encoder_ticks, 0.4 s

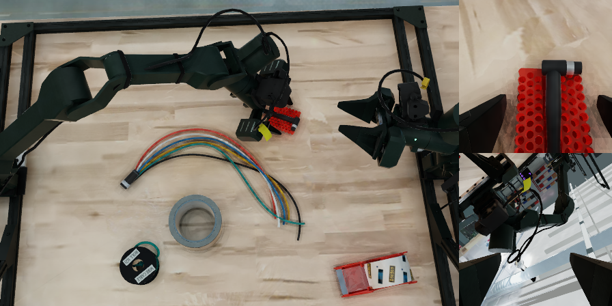R joints -7 1 1 0 8 38, 52 -225 196, 26 97 -1, -76 21 61, 80. L joints 20 145 112 -19 29 33, 127 -138 19, -28 -66 -70, -92 40 -1, 72. Camera -234 -5 953, 29 -1 -96, -4 -100 0
1973,2063,2058,2046,2137,2479,80,2278,3702,3317,1833,2378,2429,72

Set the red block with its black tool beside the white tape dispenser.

1973,2063,2058,2046,2137,2479,80,2277,3708,3317,1844,2375,2423,18
